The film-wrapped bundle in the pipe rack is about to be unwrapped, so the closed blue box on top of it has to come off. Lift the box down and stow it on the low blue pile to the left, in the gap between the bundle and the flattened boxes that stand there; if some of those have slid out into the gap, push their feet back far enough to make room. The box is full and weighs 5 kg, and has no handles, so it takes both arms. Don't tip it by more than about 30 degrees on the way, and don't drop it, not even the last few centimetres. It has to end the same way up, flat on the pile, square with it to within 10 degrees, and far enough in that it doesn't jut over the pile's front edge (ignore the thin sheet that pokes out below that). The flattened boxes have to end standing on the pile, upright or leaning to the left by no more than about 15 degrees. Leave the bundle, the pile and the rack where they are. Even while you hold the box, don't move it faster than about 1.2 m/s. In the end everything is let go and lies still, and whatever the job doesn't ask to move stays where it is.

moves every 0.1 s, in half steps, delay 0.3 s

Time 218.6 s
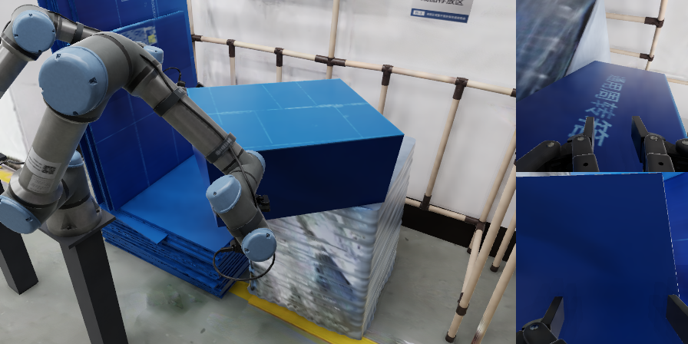C532 R487678501480526594402499479087 L465670639596525509523405519035

R519520506 L521522514494490494500
R521520506 L521522514492490494500
R520520504497498499500 L519522515492490494500
R521520506 L519522515491490492500
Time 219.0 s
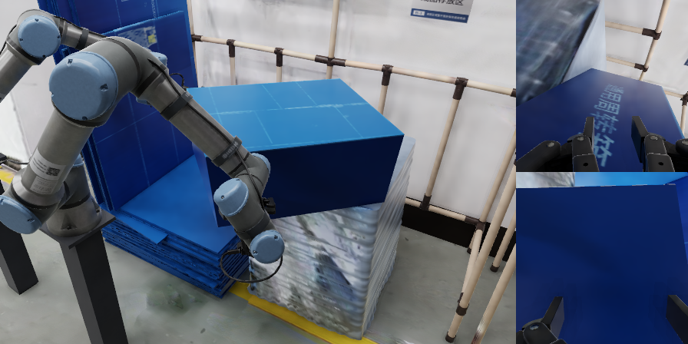C532 R491681502479527594402499478087 L469673641597522514518405525035

R519520506 L519524513493492492500
R512516505 L513516508494494496500
R516514503 L513516508494496496500
R516516503 L514518510494494494500
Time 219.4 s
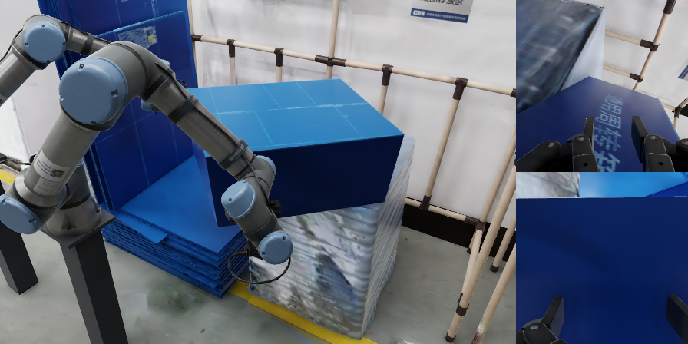C532 R495684503478528593403500477087 L473678644596519518513406531035

R521520506 L517526513491492492500
R521520506499500498500 L515524514491492492500
R521520506 L515524514491494492500
R521520506 L515526514491494492500
